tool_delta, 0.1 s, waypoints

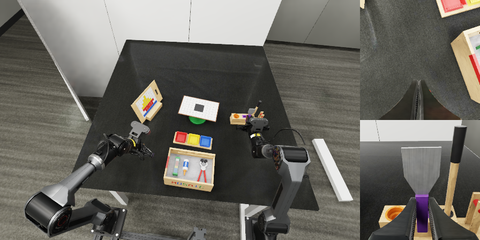R 387 881 631, 2 17 98, 100 0 -2, 13. L -150 809 413, 22 88 41, 89 0 -46, 0. Camera 999, 2 82 57, 100 -2 0

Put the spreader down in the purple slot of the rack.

R502499528501500500487 L500500500501500499500
